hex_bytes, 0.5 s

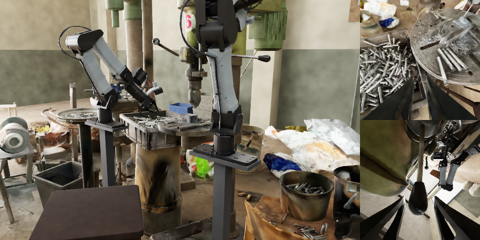R 127 -148 1123, -63 20 75, -48 66 -58, 58. L -114 281 1409, 68 71 18, 23 3 -97, 26. Camera 486, 0 22 97, 100 0 0

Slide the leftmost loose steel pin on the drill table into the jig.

80080080080080080066583C9F979488A8937A5B9E
